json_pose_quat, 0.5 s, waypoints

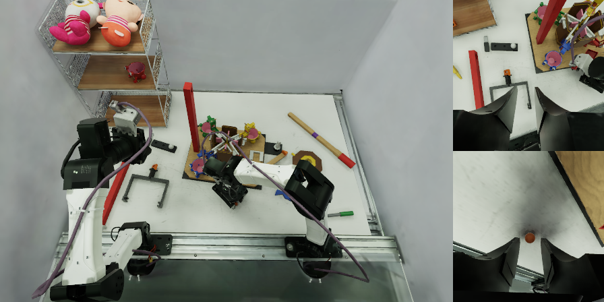R 160 -24 22, 3 2 -100, 69 -72 1, 32. L 234 271 294, 76 -31 -57, -31 -94 10, 28. Camera -160 31 953, 51 -2 -86, 1 -100 3
{"right": {"position": [0.160, -0.024, 0.022], "rotation": [0.005, -0.927, -0.374, -0.019], "gripper": 0.032}, "left": {"position": [0.234, 0.271, 0.294], "rotation": [0.118, 0.879, -0.118, 0.446], "gripper": 0.028}}

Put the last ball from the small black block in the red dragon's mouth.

{"right": {"position": [0.162, -0.022, 0.018], "rotation": [0.010, -0.927, -0.375, -0.024]}, "left": {"position": [0.234, 0.272, 0.295], "rotation": [0.117, 0.878, -0.116, 0.450], "gripper": 0.027}}
